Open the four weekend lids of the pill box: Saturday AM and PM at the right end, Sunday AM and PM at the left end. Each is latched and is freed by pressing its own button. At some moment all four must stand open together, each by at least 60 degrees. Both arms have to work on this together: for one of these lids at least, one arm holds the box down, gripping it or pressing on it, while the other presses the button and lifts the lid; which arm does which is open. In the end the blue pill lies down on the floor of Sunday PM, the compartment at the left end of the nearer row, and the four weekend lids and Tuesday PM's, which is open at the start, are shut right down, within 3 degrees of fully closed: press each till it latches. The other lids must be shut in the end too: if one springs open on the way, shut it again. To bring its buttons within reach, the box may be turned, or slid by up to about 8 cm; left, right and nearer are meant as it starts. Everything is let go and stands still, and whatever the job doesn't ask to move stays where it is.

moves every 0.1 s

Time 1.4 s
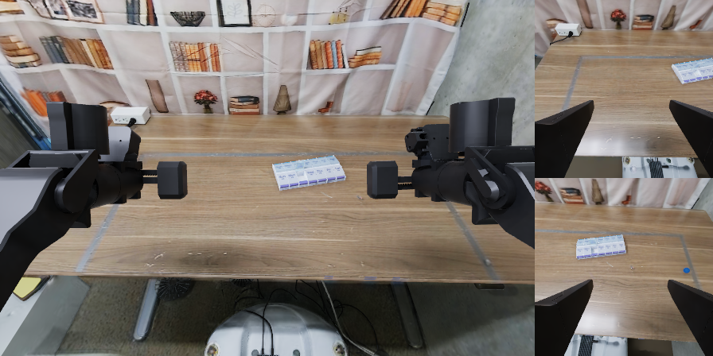C546 R567592340498566575600499503086 L444592339502566575600499498087

R495504505
R491507510499499499500
R479518523496498498500
R470524532494498499500
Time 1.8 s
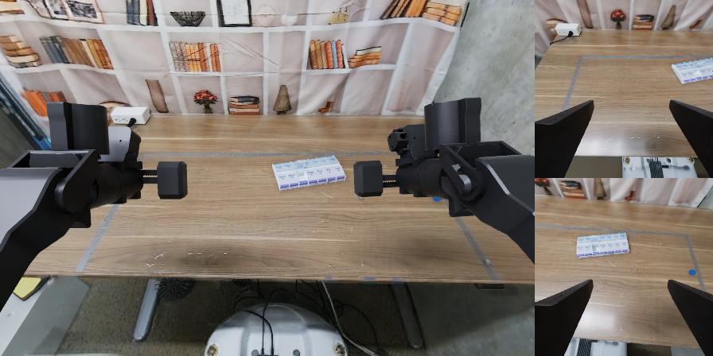C546 R562597345498569572600497506086 L444592339502566575600499498087

R463530539494498499500
R461532542494498498500
R459533544493498497500
R458532544493498498500
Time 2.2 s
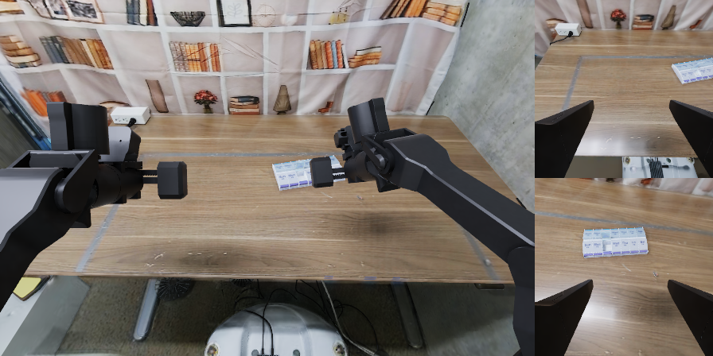C546 R545611362498576565599494510086 L444592339502566575600499498087

R459533544493498498495
R459533543493498498495
R459533543493497498500
R460531543493497498500
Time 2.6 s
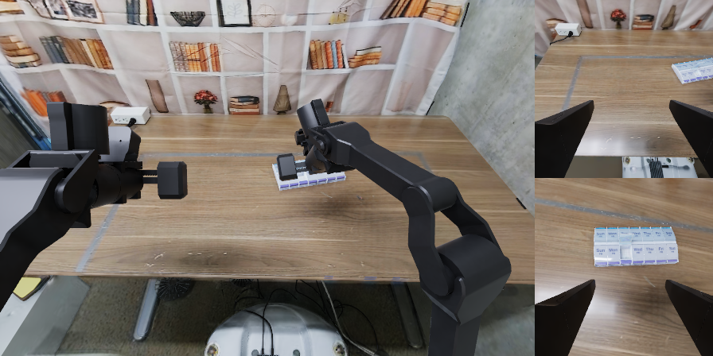C546 R531623377499582558599492513081 L444592339502566575600499498087

R466529536494498498500
R472526531496499498500
R482528524
R489530520498499500500
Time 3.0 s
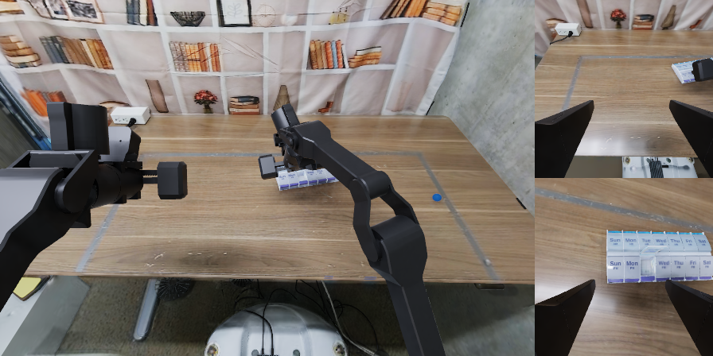C546 R519637390500585552598491516081 L444592339502566575600499498087

R495524513
R497515508
R499506503
R499502502
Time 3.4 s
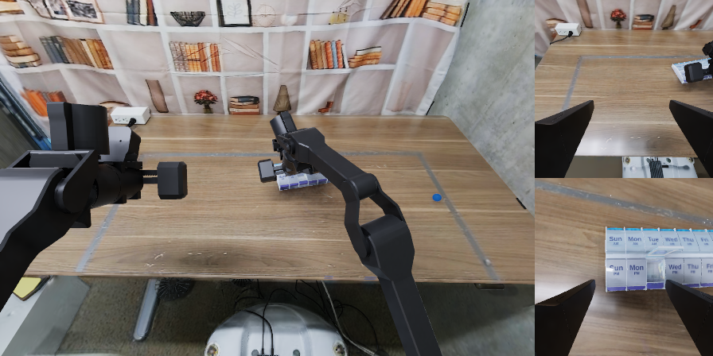C546 R519643393499586551598491516081 L444592339502566575600499498087

hold
hold
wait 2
R499504502501501500500
R499508505502501500500
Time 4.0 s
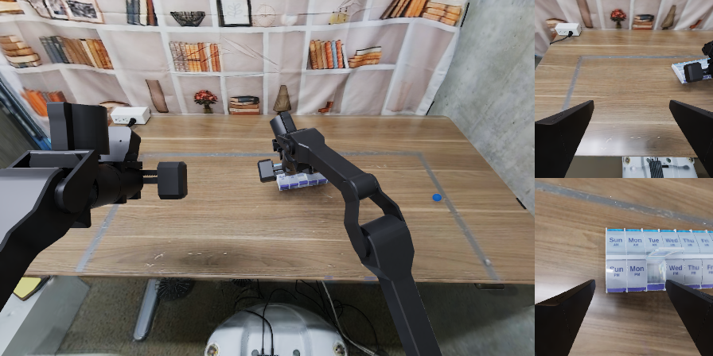C546 R518644393499586552598491516081 L444592339502566575600499498087

R498516508503500501500
R497523510
R499522509
R500518507501501500500
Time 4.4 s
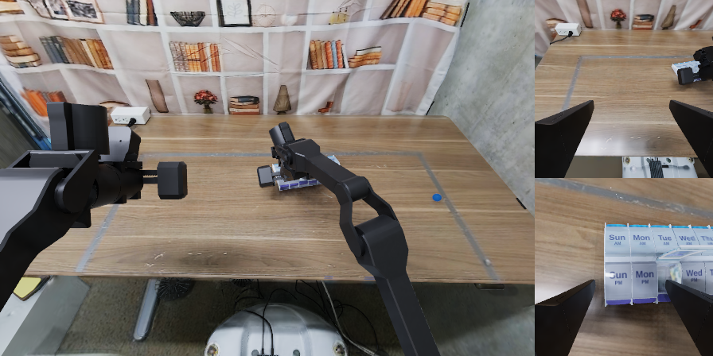C546 R518652396499585553598491516081 L444592339502566575600499498087

R499512505501500500495
R500509505501500500495
R500506502500500500481
R500501501500500500487
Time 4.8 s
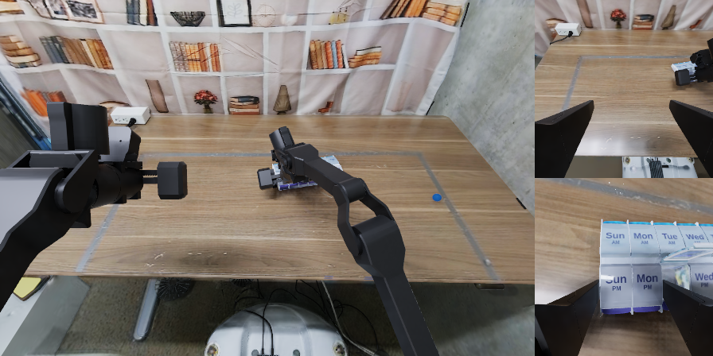C546 R518656398499584554598491515066 L444592339502566575600499498087

R500499500500500500492
R500500500500500500495
R500499500500500500495
R500500500500500500495
R500500500500500500505
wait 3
R502499497500497500500
R503501494499493499500
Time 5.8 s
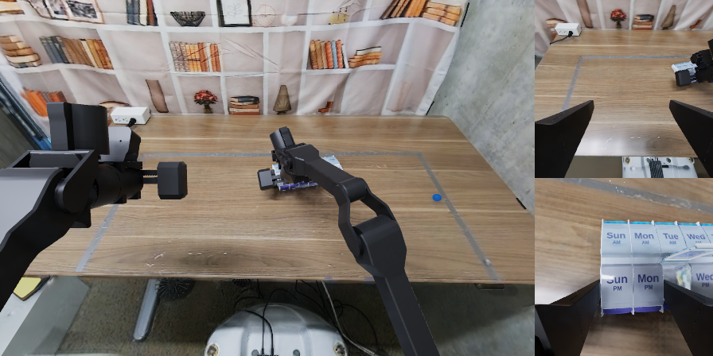C546 R518656397498584554598491518065 L444592339502566575600499498087

R506501486498485498500
R508500480497478498500
R510502475496473497500
R510500474496471497500
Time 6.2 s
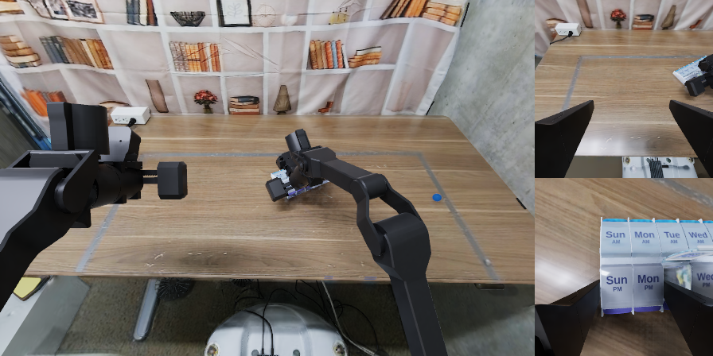C546 R521656389483587546588492547065 L444592339502566575600499498087

R512501474496471497500
R512501475496471497500
R512500477497470497500
R514500480498470496500
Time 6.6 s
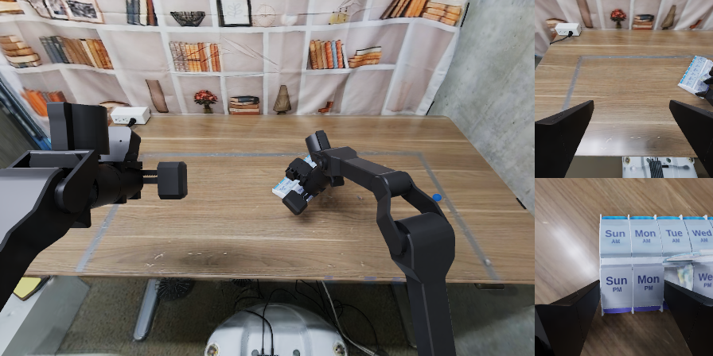C546 R527656379469590531562494579065 L444592339502566575600499498087

R514500482498470496500
R516500484498470496500
R516500485499470495500
R517500486499471495500
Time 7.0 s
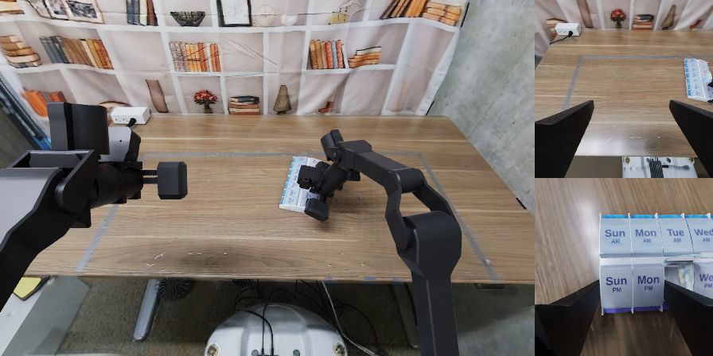C546 R532655373463592515529495596065 L444592339502566575600499498087

R514501489499475496500
R512500491500479497500
R507501494500486498500
R505500497500491499500
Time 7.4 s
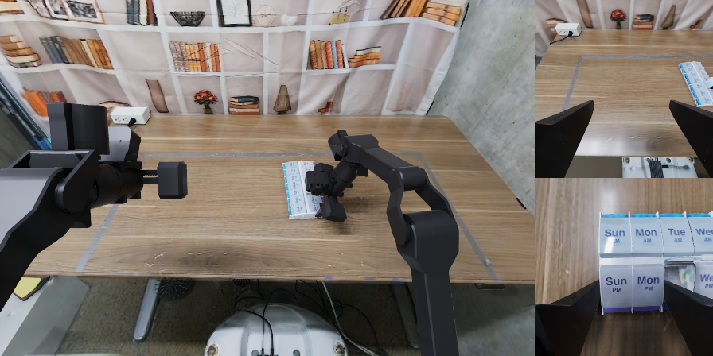C546 R537655369463593503499496600064 L444592339502566575600499498087

R502499499500496500500
hold
R500499500500500500514
R500499500500500500513
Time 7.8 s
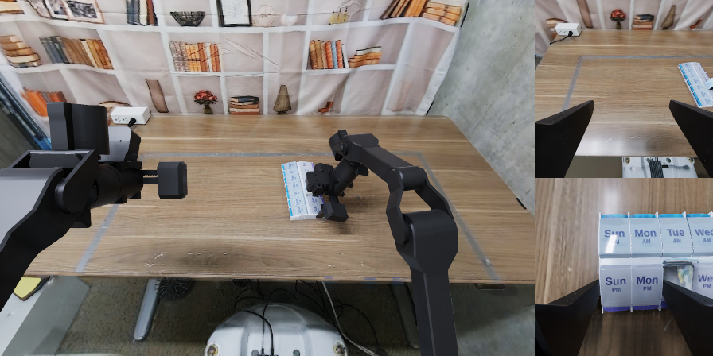C546 R537655369463593502495497600074 L444592339502566575600499498087

R502489500500500500509
R504479499
R502476500497509502494
R500479500494518505494
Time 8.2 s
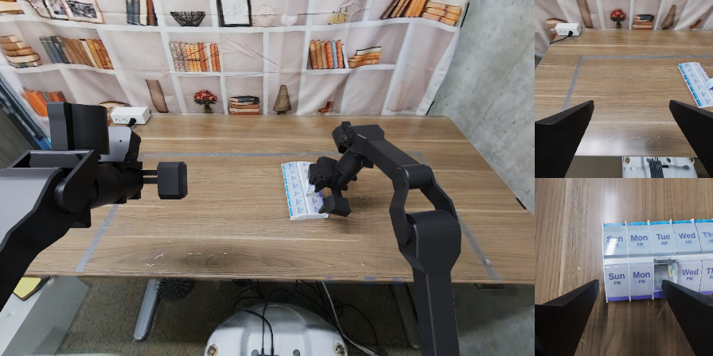C546 R538649369463593502498497600073 L444592339502566575600499498087

R496483501490532506481
R494484501488541506490
R492484501487546508475
R492483500488547510492
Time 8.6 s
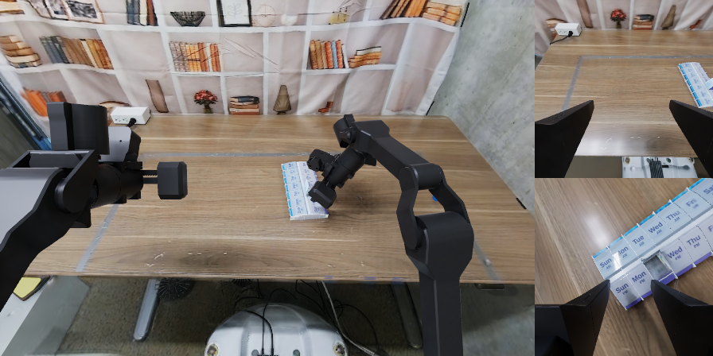C546 R536642370459591511556516581037 L444592339502566575600499498087

R492486503489547512477
R492489505490546514500
R490494509490545517486
R489498512489545519500
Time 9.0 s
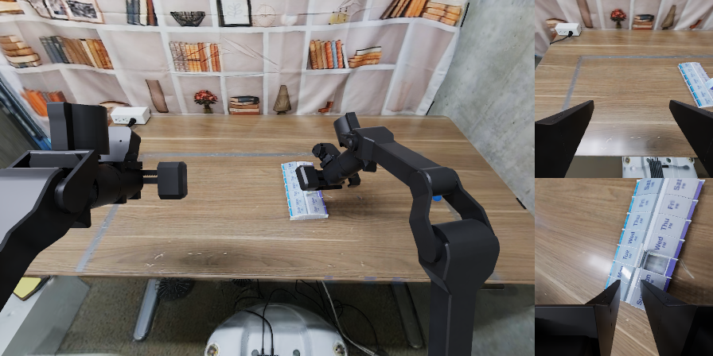C546 R533638372456587525587533536022 L444592339502566575600499498087

R489500514487544521488
R490499515487543523500
R490499514487539521493 L506504502499502500500
R490500513487536519500 L511509505498504499500
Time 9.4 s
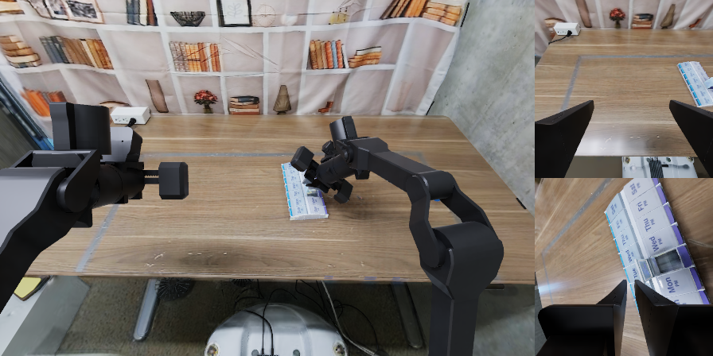C546 R528638378454579540574559469004 L446593339503567575600499497087

R493500510489529514500 L525520512496510499484
R495502507491523509505 L535529516494515498484
R499509505494514505496 L546536519492519498481
R503517504497509503500 L548538521491520498490
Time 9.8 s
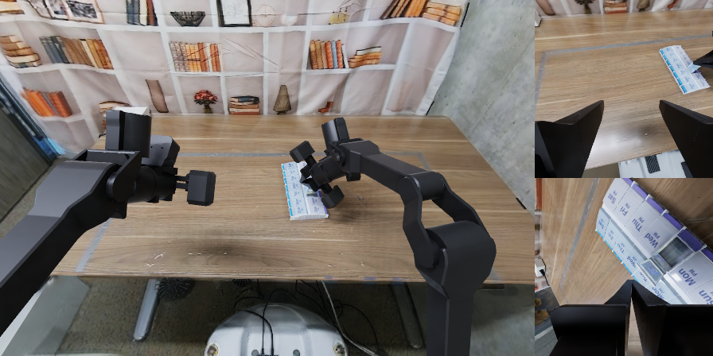C546 R527641381458579545555561443000 L460605346519573566597495477054

R509516502499504501500 L550540523491520498477
R514513500 L550539523491520497495
R523508502 L549539523492520497476
R530506502 L549539521492521498494
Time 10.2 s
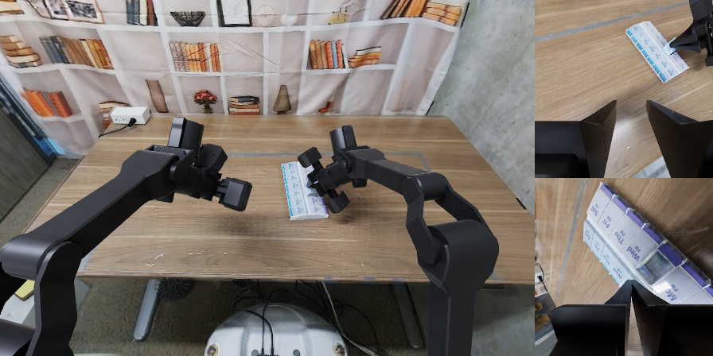C546 R534645381459579545553561442000 L480622354538579548587487452025

R526510502 L549539522492520498477
R520517501 L550539522491520497494
R511518504 L548539519493517499482
R506517507 L546538516495513501500
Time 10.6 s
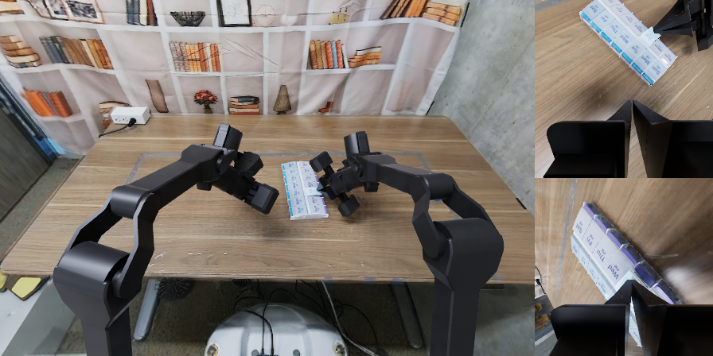C546 R540650382458579545553562442000 L497636361550582529573479435002

R504513503 L539534509497507500500
R503513497 L531529505498503498500
R503512495 L520519502
R503514494 L513512501
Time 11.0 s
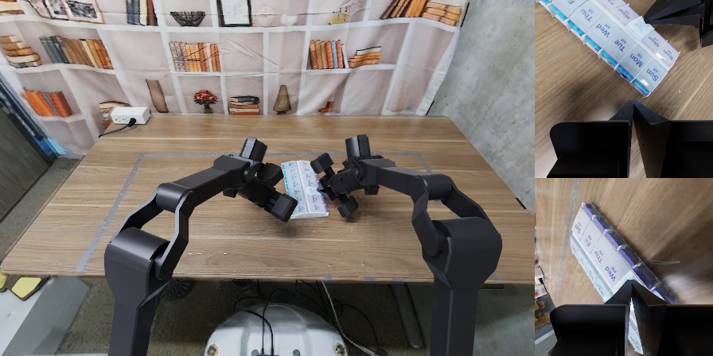C546 R541652383456577547553564444000 L510649363552583523568476431000

R503512495 L506505500
R502510496 L502502501
R502510496497500499500
R502510496497500499500
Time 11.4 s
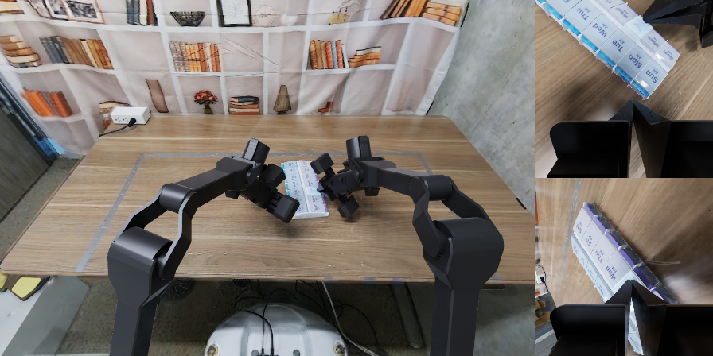C546 R541652383456576548553565445000 L512650364552582523568476431000

R502510496497501499500
R503510496
R502510496497500499500
R502510496497500499500
R502510496497501499500
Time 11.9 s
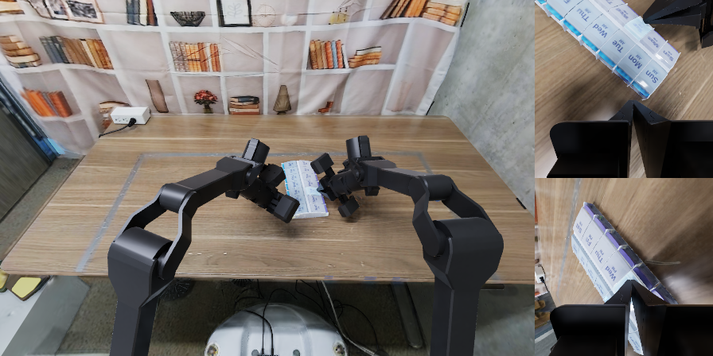C546 R541652383456576548553565445000 L512650364552582523568476431000

R503510497
R502511496497501499500
R502510496
R502510495497500500500
R503510496497500499500
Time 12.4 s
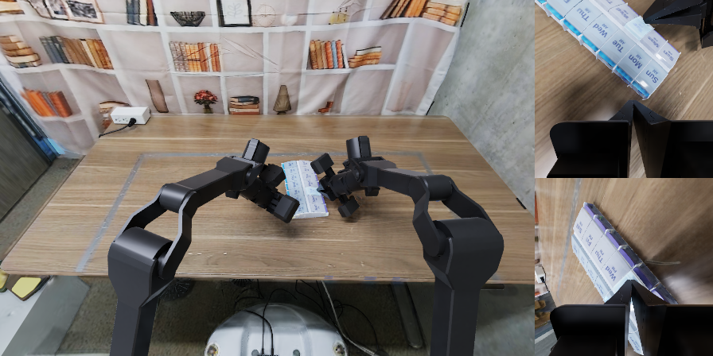C546 R541652383456576548553565446000 L512650364552582523568476431000

R502510497497501499500
R502510496497501499500
R502510496497500499500
R502510496
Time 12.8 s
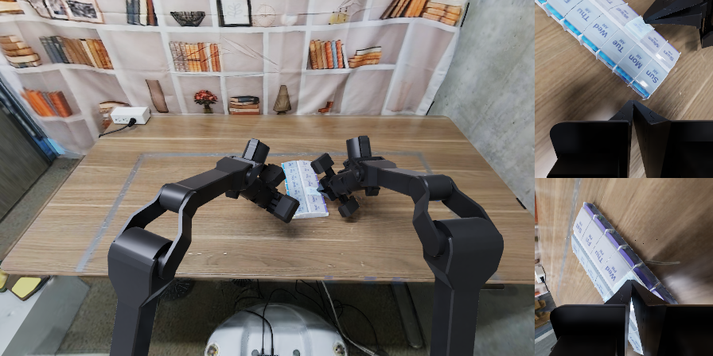C546 R541652383456576548553565445000 L512650364552582523568476431000

R502509497
R502511496497501499500
R502510496497501499500 L505507501
R503510496497501499500 L510515502
R502510496 L511515502
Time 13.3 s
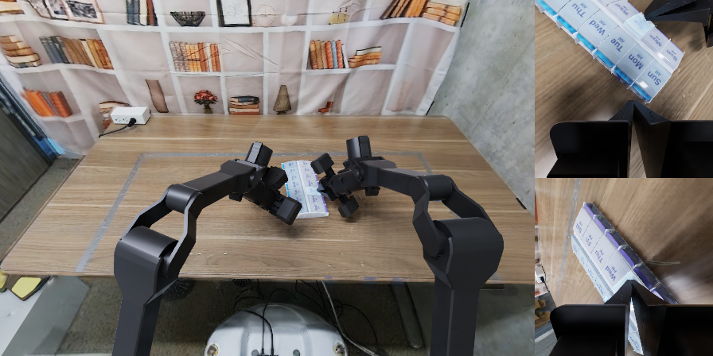C546 R541652383456576548553565445000 L514653364552582523568476431000

R502510496 L510511500
R502510496 L509504501
R502510496 L509501501
R502510496 L507501501
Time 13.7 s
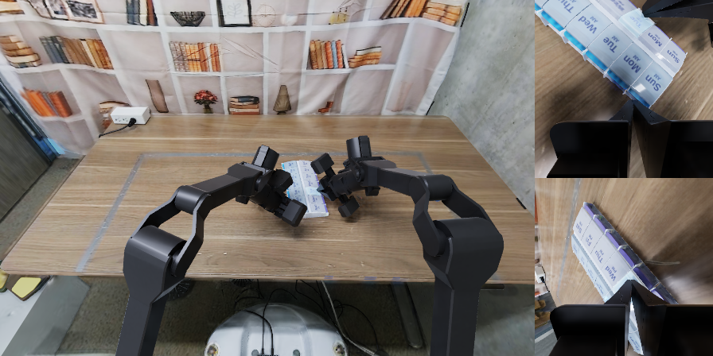C546 R541652383456576548553565445000 L517655364552583523568476431000

R502510496 L506501500
R502510496 L504499500
R502511496497500499500
R502510496 L496496500
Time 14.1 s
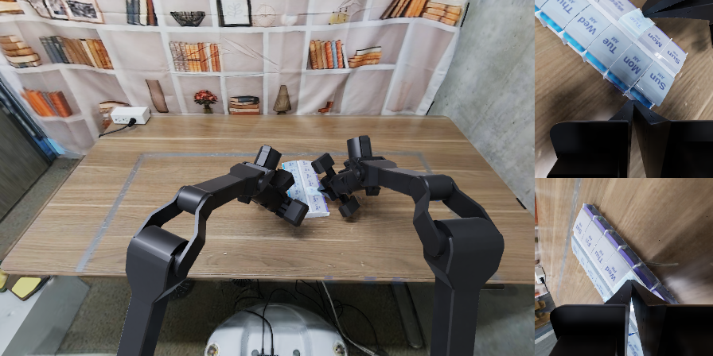C546 R541652383456576548552565445000 L518655364551583523569477431000

R501510496 L492491500
R501511496 L498492499
R501510496 L506495499
R501510496497501499500 L511497500
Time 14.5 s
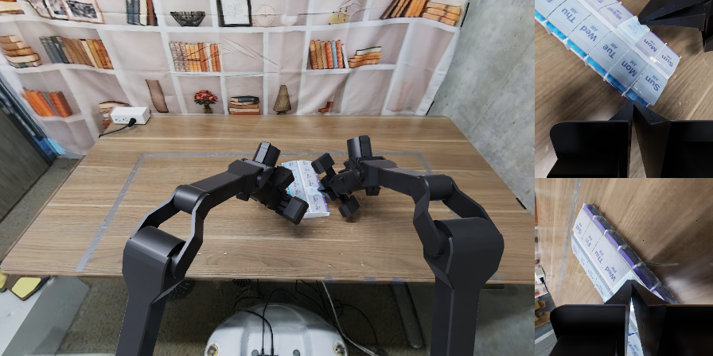C546 R541652383456576548553565445000 L518652364552582523568476431000

R502510496497501499500 L511496501
R502510496 L509491501
R502511496 L508485500
R502510496 L508485501
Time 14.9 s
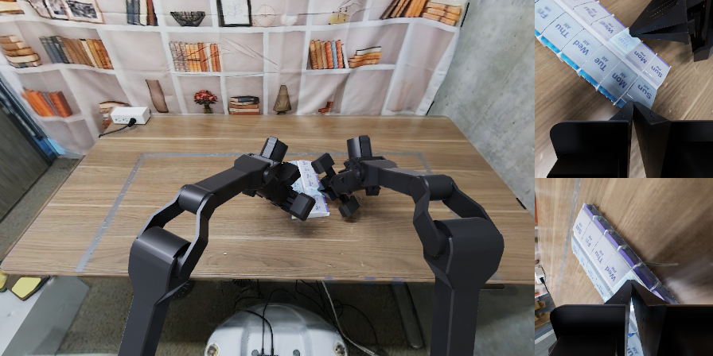C546 R541652383456576548553565445000 L521649365552583523568476431000

R501510496 L510487501
R501511496 L511490501
R501509496 L513493501
R501510496 L509496501
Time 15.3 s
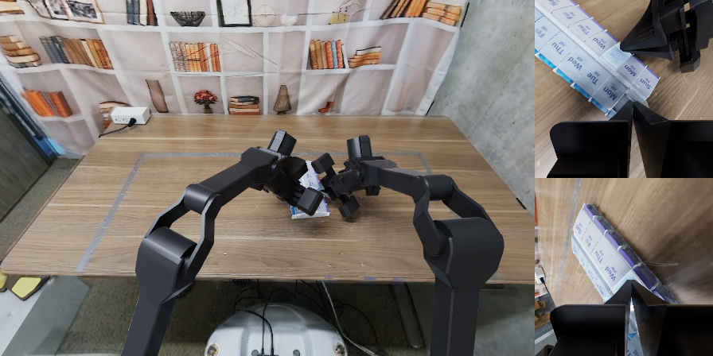C546 R541652383456576548553565445000 L526645365552582523568477431000

R501511496 L504498500
R501510496 L492499499
R501510496 L485497498
R501510496 L474495502501500499500
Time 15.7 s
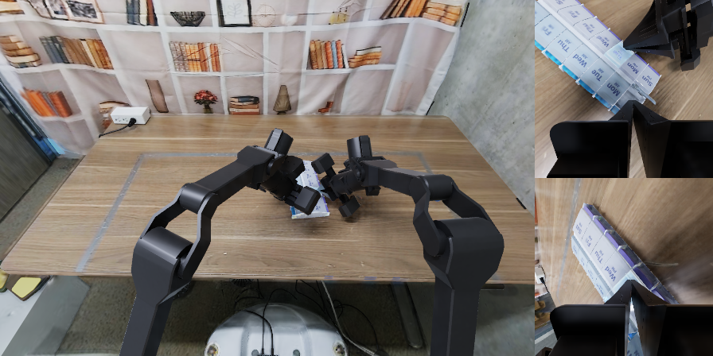C546 R541652383456576548553565445000 L522643365552583523569476431000

R501510496 L470494504502501499500
R501510496 L472497517506499498500
R501510496 L478502527509497496500
R501510496 L482506543515496495500
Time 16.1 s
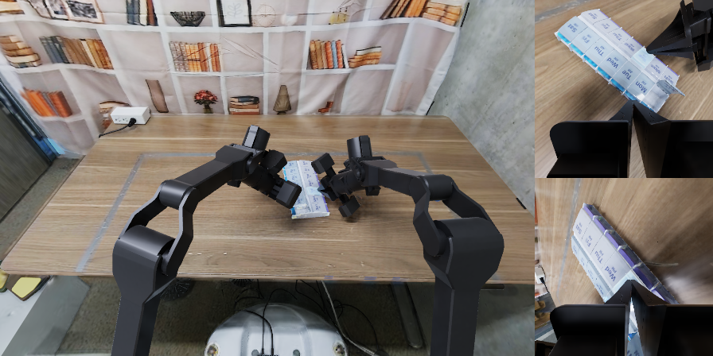C546 R541652383456576548553565445000 L512643374554578532569480431000

R502510496 L481508555519495494500
R501510496 L487509563521494493500
R501510496 L494509565521494492500
R501510496 L501506556518496493500
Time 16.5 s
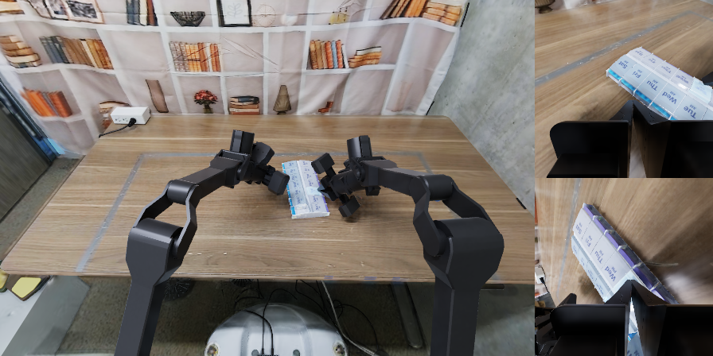C546 R541652383456576548553565445000 L508647395557562554573491432000

R501510496 L503505545515496495500
R501510496 L502504530510497497500
R501510496 L502503519506498498500
R501510496 L501501508
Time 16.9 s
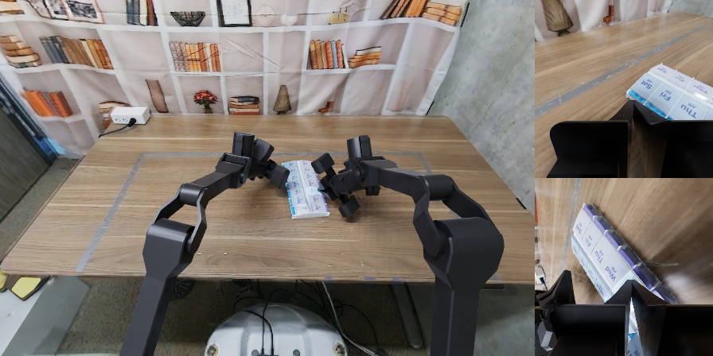C546 R541652383456576548553565445000 L509649409558550565575498434000

R501510496 L500499503
R501510496
R501510496
R501510495
R501510496
R502511496
R502510496
R501510496
R501510496
R501510496
R501510496
R501510496
R501510496
R501510496
R501510496
R501510496
R501510496 L503508506
R501510496 L505516512
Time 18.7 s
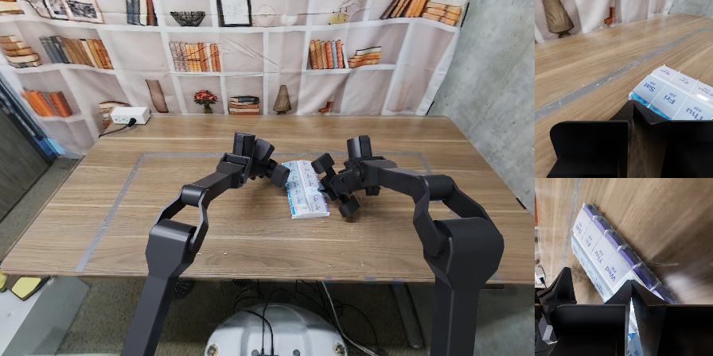C546 R541652383456576548553565445000 L509649410558549565575498434000

R501511496 L507515510
R501510496 L507511504
R501510496 L508504501
R501510495 L509502500
